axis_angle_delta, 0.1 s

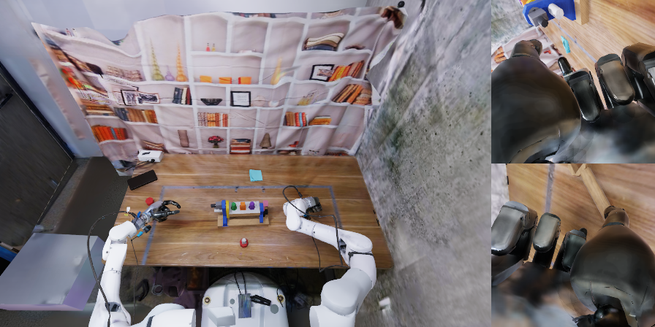R 550 -365 56, -15 -22 -96, -82 57 0, 38, tips 41 -143 240, 43 -191 239, 36 -146 143, 59 -145 137, 72 -151 119. L 523 336 187, -2 -98 -21, 82 10 -56, 29, tips -44 154 224, -43 194 222, -21 159 126, 2 160 127, 18 171 111. Camera -65 37 1289, 62 -3 -78, -2 -100 2

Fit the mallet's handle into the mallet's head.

right position: -0.2 -0.3 -1.7; rotation: -0.02 -0.01 -1.00 1.1; gripper: 3.8; middle: 0.0 0.0 0.0
left position: 0.0 0.0 0.0; rotation: -0.35 0.90 -0.27 0.1; gripper: 3.0; thumb: 0.0 0.0 0.0; index: 0.0 0.0 0.0
